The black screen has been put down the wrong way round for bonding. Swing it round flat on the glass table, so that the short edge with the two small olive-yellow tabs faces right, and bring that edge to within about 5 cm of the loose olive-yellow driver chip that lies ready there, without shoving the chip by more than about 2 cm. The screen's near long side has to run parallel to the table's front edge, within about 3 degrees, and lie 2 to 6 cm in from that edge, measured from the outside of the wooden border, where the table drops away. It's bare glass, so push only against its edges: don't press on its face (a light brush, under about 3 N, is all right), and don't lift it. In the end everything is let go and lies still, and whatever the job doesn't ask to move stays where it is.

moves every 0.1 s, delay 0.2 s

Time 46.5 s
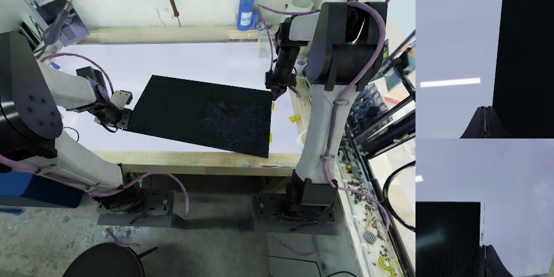C561 R559638368502599486599495484000 L417638343486593535597519486000

R503509502 L512511479491500496500
R503509502 L512511479491500496500
R503509502 L512511479491500496500
R505509502 L514511474491499496500
R507509502499498499500 L517511469491498496500
R508509502499497499500 L520511465491497496500
R509509502499496499500 L520511464491496496500
R508509501499496499500 L519511464491496496500
R508509500499496499500 L519511465492496496500
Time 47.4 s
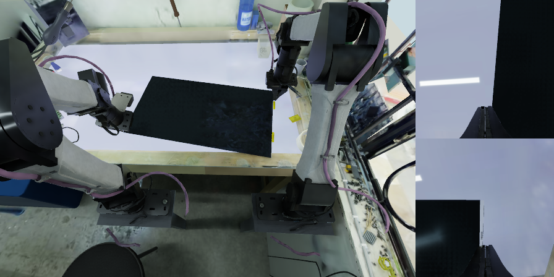C561 R561638369502599486599496485000 L419638340486593534597519487000

R508509500499496499500 L519511464491496497500
R508509500499496498500 L519511464491496497500
R508509499499496498500 L518511465491496496500
R508509499498496499500 L517511464491495496500
R509509499498496499500 L518511465491495496500
